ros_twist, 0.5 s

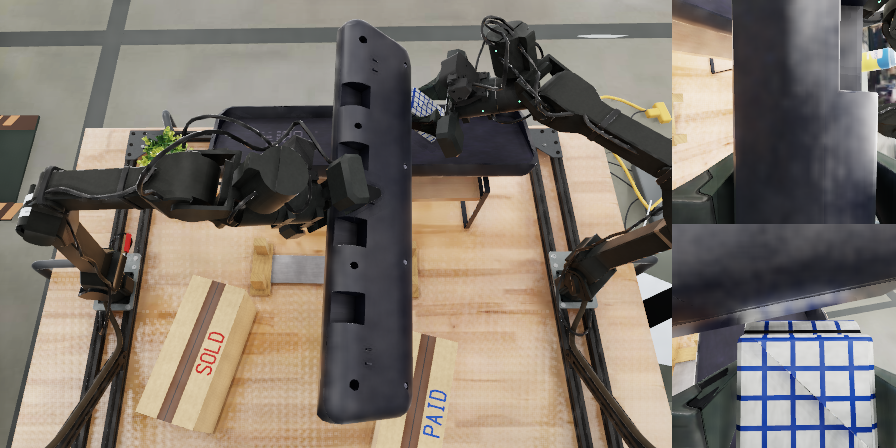R 233 -115 289, 16 88 -46, 98 -20 -5, 54. L 19 -20 372, 28 -82 -50, -9 -54 84, 54. Camera -305 13 1015, 41 0 -91, 0 -100 0

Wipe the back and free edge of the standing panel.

right_twist: {linear: {x: 0.075, y: 0.001, z: 0.008}, angular: {x: 0.00, y: 0.00, z: 0.00}}
right_gripper: {position: 0.040}
left_twist: {linear: {x: 0.000, y: 0.000, z: 0.000}, angular: {x: 0.00, y: 0.00, z: 0.00}}
left_gripper: {position: 0.040}
